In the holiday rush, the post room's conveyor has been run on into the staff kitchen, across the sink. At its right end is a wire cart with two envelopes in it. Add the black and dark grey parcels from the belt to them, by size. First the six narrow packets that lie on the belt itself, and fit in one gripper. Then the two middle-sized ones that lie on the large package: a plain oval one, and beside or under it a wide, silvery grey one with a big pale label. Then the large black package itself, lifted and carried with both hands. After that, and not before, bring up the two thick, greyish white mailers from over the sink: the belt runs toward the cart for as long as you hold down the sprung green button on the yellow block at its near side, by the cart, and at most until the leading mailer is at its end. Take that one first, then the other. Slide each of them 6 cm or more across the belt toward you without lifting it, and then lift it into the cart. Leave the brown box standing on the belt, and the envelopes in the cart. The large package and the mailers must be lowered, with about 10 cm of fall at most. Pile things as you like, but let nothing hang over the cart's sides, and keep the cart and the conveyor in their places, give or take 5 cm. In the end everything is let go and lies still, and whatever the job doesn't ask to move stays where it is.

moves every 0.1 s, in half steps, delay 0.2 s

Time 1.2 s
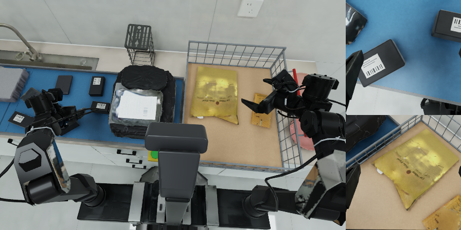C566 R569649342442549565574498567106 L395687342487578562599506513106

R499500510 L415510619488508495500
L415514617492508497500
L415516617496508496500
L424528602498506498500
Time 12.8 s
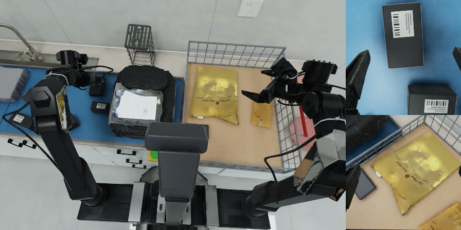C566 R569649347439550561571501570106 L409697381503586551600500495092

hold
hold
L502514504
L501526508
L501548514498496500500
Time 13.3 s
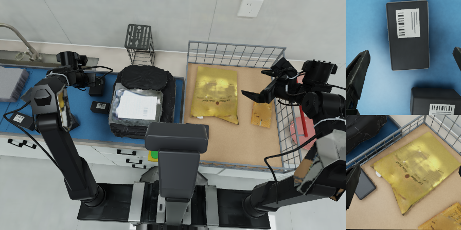C566 R569649347439550561571501570106 L408699381502586551600500496092

L503566516
L507572517
L507568515498498498500
L505548512
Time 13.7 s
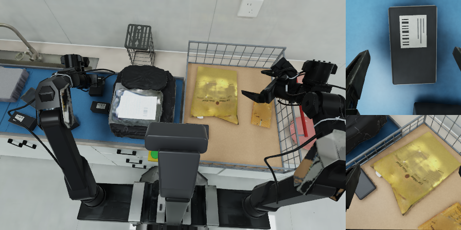C566 R569649347439550561571501570106 L407707385501586551600500498092

L506534506
L504516504498500500460
L506506502500500500460
L506500500500500500460
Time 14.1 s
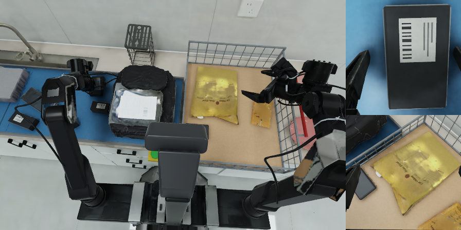C566 R569649347439550561571501570106 L407715387501586550600500500086

L506500500500500500460
L504500500500500500460
L504500500500500500460
hold
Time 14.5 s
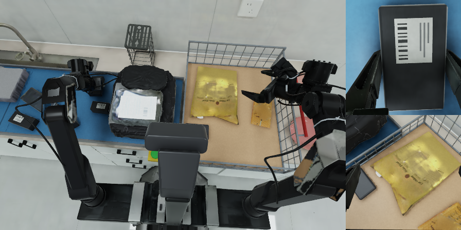C566 R569649347439550561571501570106 L407716387500586550600500500062

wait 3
L504478498500502500490
L506456498500504502490
L516416495502514504490
L522382500509524507490
L540364495513536511490
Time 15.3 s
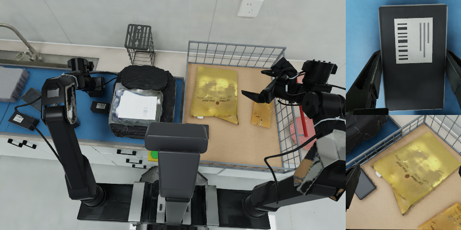C566 R569649347439550561571501570106 L409713385501588547600500498062

L555364486513542513490
L572374474511546511490
L580380468511550509490
L591394463508550505490
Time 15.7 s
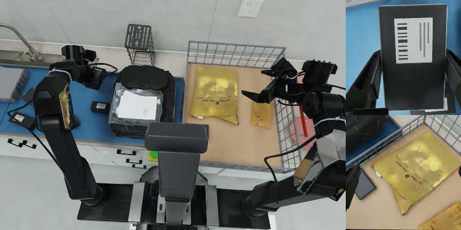C566 R569649347439550561571501570106 L417690382507586550596509473062

L599404458508548503490
L609420456506546500490
L615430453504544496490
L621444455504542494490
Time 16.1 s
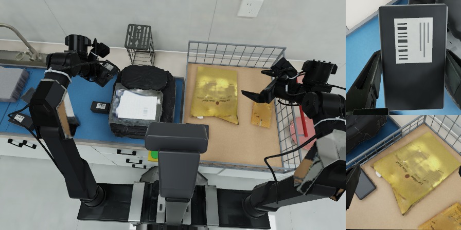C566 R569649347439550561571501570106 L435672374520585548580514442062

L625456456504540494490
L629470456501538492490
L631480458501536492490
L631490460502532494490
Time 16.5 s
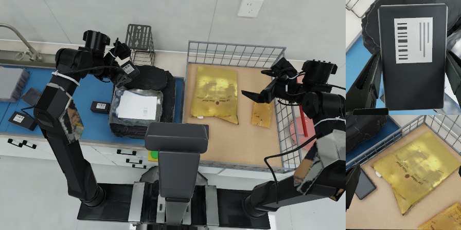C566 R569649347439550561571501570106 L459662365536583542562512422062

L631496460502530494490
L631504456502528494490
L631512454502528494490
L629520450502528494490
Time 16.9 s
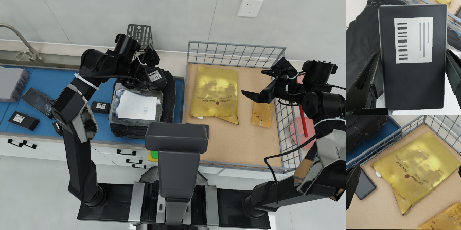C566 R569649347439550561571501570106 L485661356548582532544510411062

L624528448502526496490
L616544445500526498490
L612556443498528498490
L592580445496528504490
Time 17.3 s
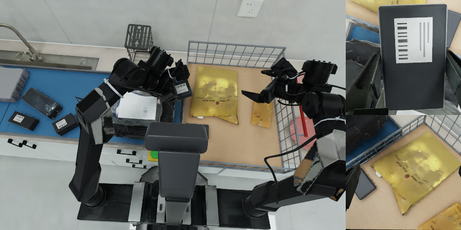C566 R569649347439550561571501570106 L509666346555580523527509404062

L578598446495528508490
L553620454491526511490
L537630461491524511490
L512632471491520513490
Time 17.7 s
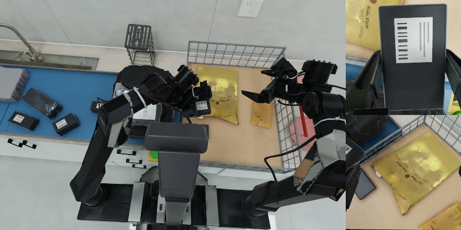C566 R569649347439550561571501570106 L527681336557582511509507401062

L500630478491516511490
L495608486492510507490
L491586493494506504490
L492560501
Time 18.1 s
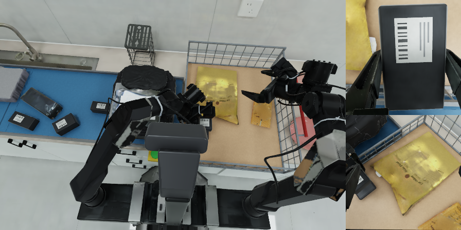C566 R569649347439550561571501570106 L531706330552586499495502400062

L494546502498502502490
L496526502498502502514
L498508504500500500509
L500498506500500498507
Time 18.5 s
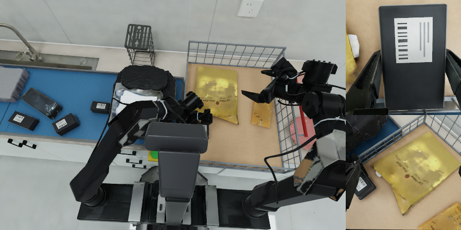C566 R569649347439550561571501570106 L530718329549587496492499400062

L498498504
L498498504
L498498506
L498498504
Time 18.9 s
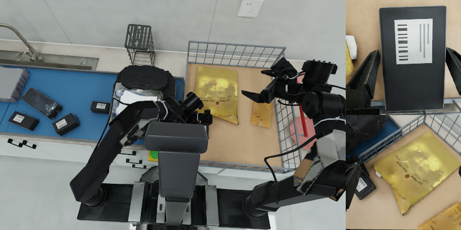C566 R569649347439550561571501570106 L530719329550587495492499400070

hold
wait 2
L494476502
L490454503502498500500
L481414507508492495500
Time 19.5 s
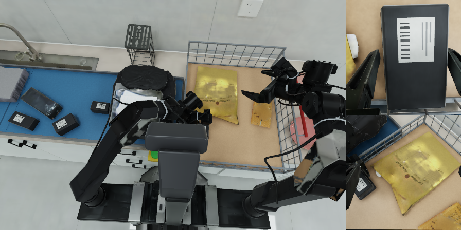C566 R569649347439550561571501570106 L529719329549587495492499400070

L473386510511488491500
L455370513515480487500
L441372517517472485500
L425382520519466481534
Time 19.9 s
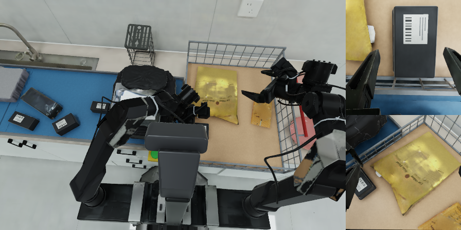C566 R569649347439550561571501570106 L525701331553585503498504400070

L415388522520462476534
L402404526520456474521
L394416526518454471500
L386438529516454471500
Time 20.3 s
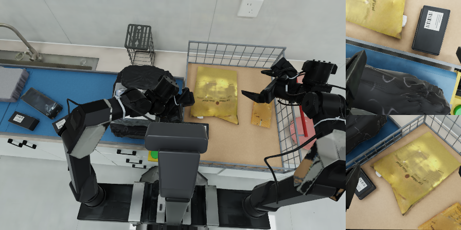C566 R569649347439550561571501570106 L511678336561574528524516404101

L382452531516452469500
L378468533516452469500
L374480534514452471500
L366492532512450473500
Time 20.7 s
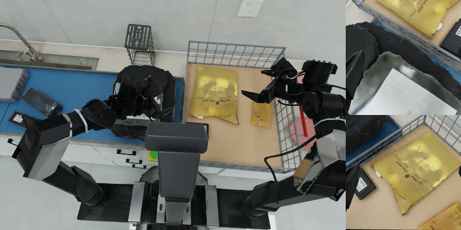C566 R569649347439550561571501570106 L489664343562555556557517420103

L362500531512448475500
L358510527510448479500
L357516523507448481500
L355522519501446484500
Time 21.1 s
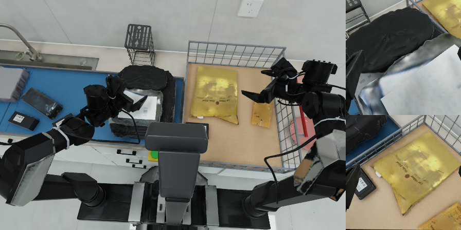C566 R569649347439550561571501570106 L463661350547537580584509447103

L357524515499444488500
L359528513493442490500
L360530511489440491500
L364532508485440493500
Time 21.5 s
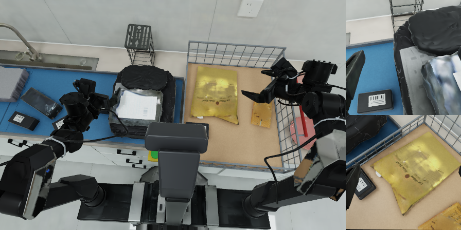C566 R569649347439550561571501570106 L435664354518532593598499481103

L368536506483442493500
L370538506481444493500
L370532506483442493500
L368536504484442495500
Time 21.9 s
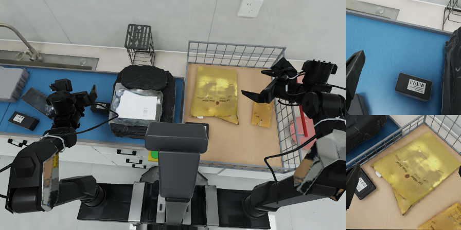C566 R569649347439550561571501570106 L409671355482541589597494522103

L368538504484442495500
L366544502486442495500
L366548502488444497500
L378556499488452499500
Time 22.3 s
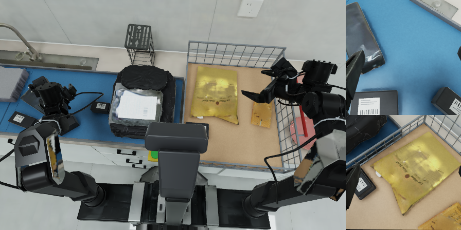C566 R569649347439550561571501570106 L382677355451551571580495560103

L394560500490460499500
L426548502494472498500
L450532502496482500500
L476514502500492500500
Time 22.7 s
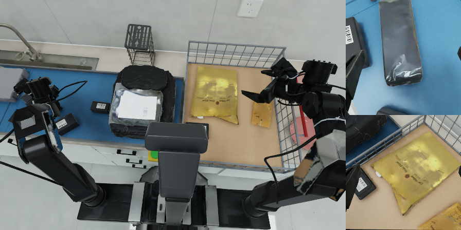C566 R569649347439550561571501570106 L360688354433556548558499582103

L490502503
hold
hold
hold
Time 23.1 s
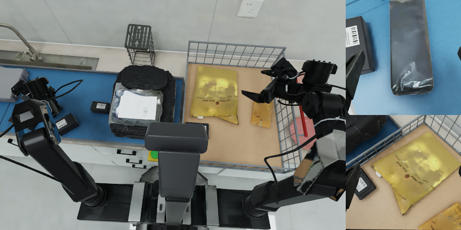C566 R569649347439550561571501570106 L356690355430557544553500585103

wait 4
L496520504498498496500
L492540507493498492500
L485566511491500489500
L479580516491500489500
L471580518493498492500
L467576521496498494500
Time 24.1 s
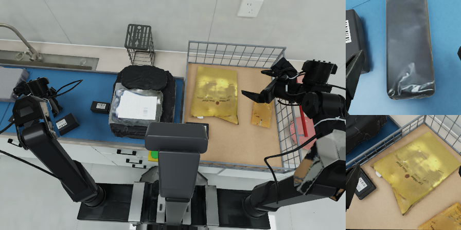C566 R569649347439550561571501570106 L353700357433562541552500585103

L471556516
L477542512
L488522505500500500460
L496506502500502500460
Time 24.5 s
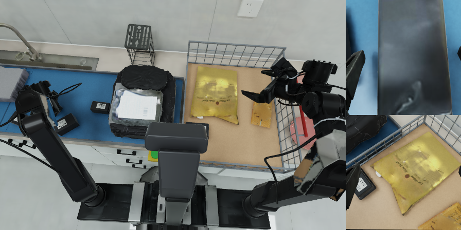C566 R569649347439550561571501570106 L348711360434564539551500586103

L500502500500502500460
L502500498500500500460
L502500498500500500460
L500500500500500500460
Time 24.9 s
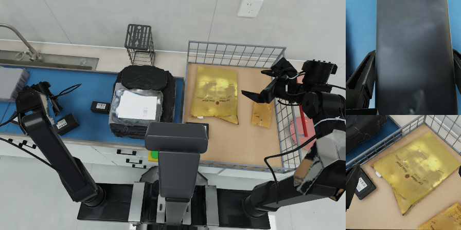C566 R569649347439550561571501570106 L347713361435564540551499586073

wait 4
L506476502498502500490
L512452503498504500490
L541418511496516500490
L566396521494526498490
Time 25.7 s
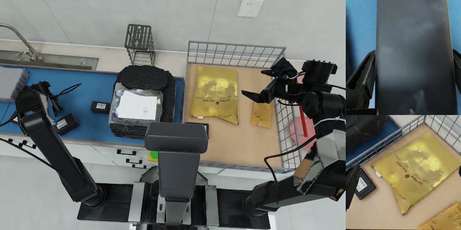C566 R569649347439550561571501570106 L348712360435566539552500586073

L596392527494534498490
L612398528492540499490
L626414523492546497490
L630422518492548497490
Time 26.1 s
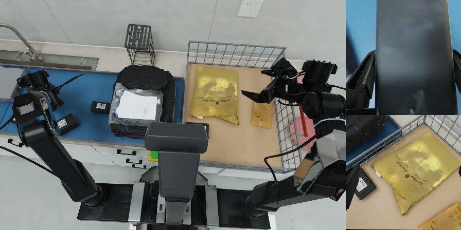C566 R569649347439550561571501570106 L361695363444569545566505575073

L631428512494548496490
L635430512496548496490
L637436508498550496490
L639438507500552494490
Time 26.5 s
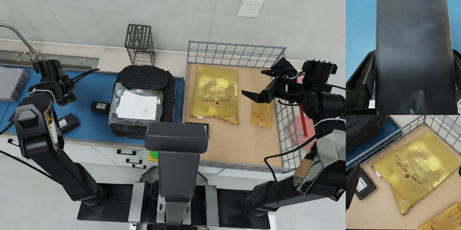C566 R569649347439550561571501570106 L387681365463575555587508549073

L641444501500552494490
L641446501502552494490
L644450497502552494490
L644454495502552494490
